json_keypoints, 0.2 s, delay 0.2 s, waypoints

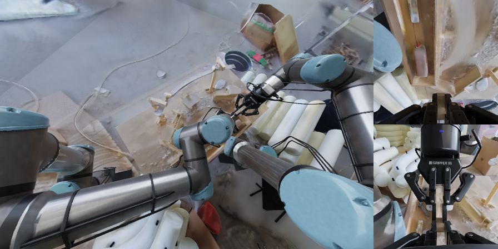R 236 -324 292, -36 68 -64, 88 47 0, 15. L 220 -295 275, 31 -59 -75, 88 47 0, 15. Camera 74 -3 765, 29 -13 -95, -17 -98 9
{"right": {"points": [278.6, -405.4, 368.5, 220.0, -332.3, 291.5, 251.2, -315.7, 291.6]}, "left": {"points": [182.5, -224.6, 364.9, 235.6, -286.9, 275.5, 204.6, -303.4, 275.4]}}

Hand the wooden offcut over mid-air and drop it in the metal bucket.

{"right": {"points": [278.7, -405.5, 368.3, 226.6, -328.6, 291.6, 244.4, -319.2, 291.6]}, "left": {"points": [183.1, -224.1, 365.1, 244.6, -282.4, 275.9, 196.3, -308.1, 276.1]}}
